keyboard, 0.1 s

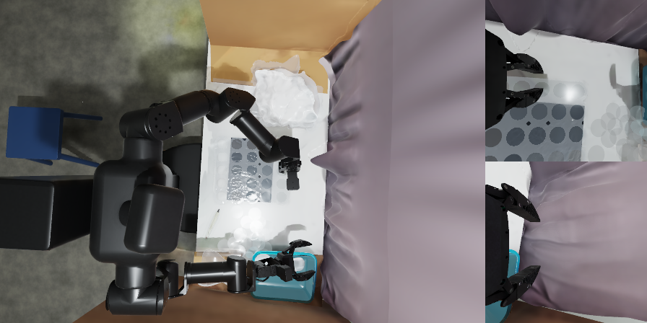R 300 1271 -351, 95 29 11, 11 1 -99, 105. L 216 1414 8, 9 97 -23, -100 8 -5, 39. Camera 1470, 0 100 3, 100 0 0

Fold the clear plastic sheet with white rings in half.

L> d1 f2 s1 i1 e1 j1 x2
